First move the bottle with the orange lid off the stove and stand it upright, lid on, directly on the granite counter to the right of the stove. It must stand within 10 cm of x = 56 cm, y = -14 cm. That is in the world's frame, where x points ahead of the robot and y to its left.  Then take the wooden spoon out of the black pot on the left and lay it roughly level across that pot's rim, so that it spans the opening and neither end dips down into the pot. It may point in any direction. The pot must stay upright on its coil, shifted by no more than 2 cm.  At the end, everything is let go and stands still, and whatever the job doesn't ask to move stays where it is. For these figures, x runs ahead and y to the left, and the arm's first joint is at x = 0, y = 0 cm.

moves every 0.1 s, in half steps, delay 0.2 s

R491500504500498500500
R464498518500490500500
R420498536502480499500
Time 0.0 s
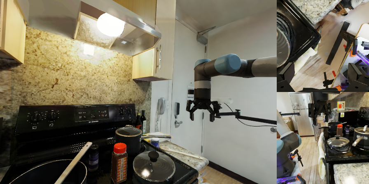C500 R582534390500600496599499488085

R362500551502466499500
R298508557503454501500
R235524548503444501500
R276524532503454501500
R235542508503448501500
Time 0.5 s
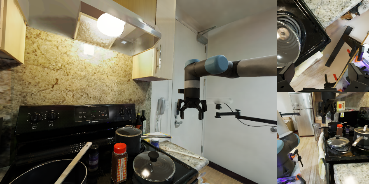C500 R568533395501600497600499501085

R301536497503462501500
R257554470503456501500
R222574436503452501500
R270564439503460501500
R250580408503458501500
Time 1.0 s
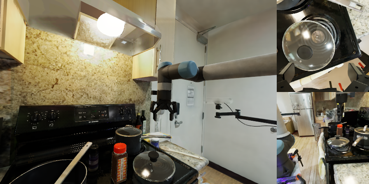C500 R532538397501600498597500525085

R321562424500468500500
R313572404500468500500
R324572396500468500500
R351566405500474500500
R393550426500480500500
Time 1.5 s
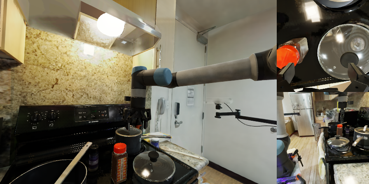C500 R498548386500600500590500544085

R434532453500488500500
R464520473500494500500
R482512487
R493508495
R496506497
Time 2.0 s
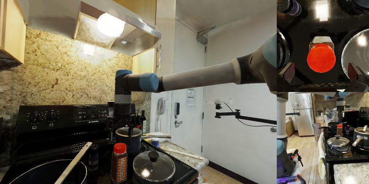C500 R483555376500600500585500553085

R499504498
hold
hold
hold
hold
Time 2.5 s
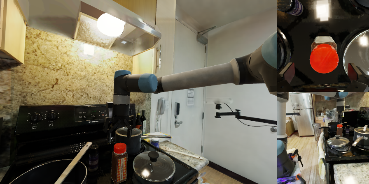C500 R482556376500600500585500553085

R501538502
R502610499
R505646497
R507630496
R507594496
R505554497
R504528498
R504514498
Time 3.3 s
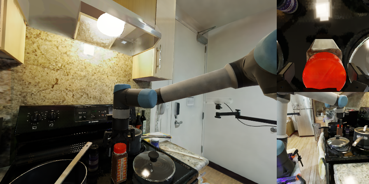C500 R482571375500600500585500553085

R502506499
hold
hold
hold
R501496502
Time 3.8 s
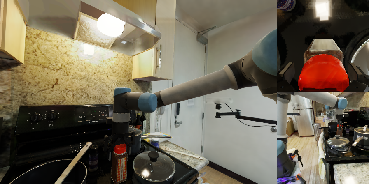C500 R483574375500600500585500553085

R500496500
R500496500
R498496501
R498496501
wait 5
R500500500500500500460
R500500500500500500460
R500498500500500500460
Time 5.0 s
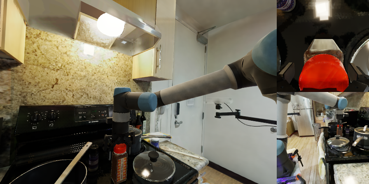C500 R483574375500600500585500553085

hold
R500498500500500500460
R500498500500500500460
R500498500500500500460
R500498500500500500460
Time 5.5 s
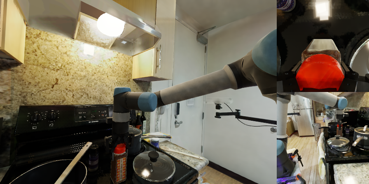C500 R483574375500600500585500553055

R500454500500500500460
R500412500
R508368507
R516340514
R539332532
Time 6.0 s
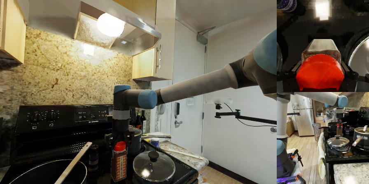C500 R483569375500600500585500553055

R559332551
R554374545
R541416533
R523452520
R512478510
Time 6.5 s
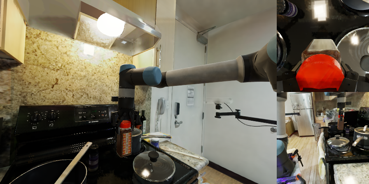C500 R488546380500600500585500553055

R505490506
R502496504
hold
hold
R499504498
